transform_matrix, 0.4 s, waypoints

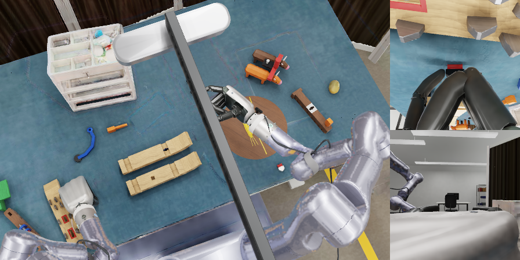R 393 -119 234, 6 92 39, 100 -6 0, 53, tips -16 92 122, -32 130 144, -31 74 86, -43 74 67, -58 71 57. L 331 259 15, 12 -48 -87, 97 23 1, 27, tips 20 96 117, 44 114 141, 34 77 77, 47 83 63, 62 81 51. Camera -24 59 1262, 33 -12 -94, -35 -94 0
right matrix: -0.027 0.998 0.056 0.393 -0.388 -0.062 0.920 -0.119 0.921 0.003 0.388 0.234; gripper: 0.053; thumb: -0.016 0.092 0.122; index: -0.032 0.130 0.144; middle: -0.031 0.074 0.086; ring: -0.043 0.074 0.067; little: -0.058 0.071 0.057
left matrix: -0.201 0.972 0.121 0.331 0.845 0.235 -0.480 0.259 -0.495 0.006 -0.869 0.015; gripper: 0.027; thumb: 0.020 0.096 0.117; index: 0.044 0.114 0.141; middle: 0.034 0.077 0.077; ring: 0.047 0.083 0.063; little: 0.062 0.081 0.051

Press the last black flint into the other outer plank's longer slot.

right matrix: -0.028 0.998 0.056 0.393 -0.387 -0.062 0.920 -0.119 0.922 0.004 0.388 0.234; gripper: 0.058
left matrix: -0.197 0.973 0.120 0.331 0.843 0.231 -0.485 0.258 -0.500 0.006 -0.866 0.016; gripper: 0.000; thumb: 0.020 0.096 0.116; index: 0.044 0.113 0.141
